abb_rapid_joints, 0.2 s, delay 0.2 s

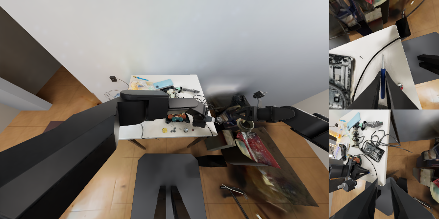R joints 8 67 17 -103 -88 -2 41, 449 -361 136, 41 44 -80, 14 -90 -42, 27. L joints 52 8 -96 59 43 -30 -47, 433 -197 24, -6 -34 -94, -95 30 -4, 11. Torso joints 52. Base. Camera 219 26 583, 50 1 -87, 1 -100 -1
T_ROB_R: MoveAbsJ [8.0,67.0,16.7,-102.8,-87.6,-1.9,41.4], vmax, fine, tool0;
T_ROB_R: g_MoveTo 27.3;
T_ROB_L: MoveAbsJ [51.9,8.0,-96.3,59.4,42.5,-29.6,-47.3], vmax, fine, tool0;
T_ROB_L: g_MoveTo 11.3;
Set_torso [52.4];
Set_base [0.0,0.0,0.0];

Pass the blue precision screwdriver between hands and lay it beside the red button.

T_ROB_R: g_MoveTo 27.0;
T_ROB_L: MoveAbsJ [51.5,8.3,-96.3,58.1,41.8,-29.8,-46.2], vmax, fine, tool0;
T_ROB_L: g_MoveTo 5.5;
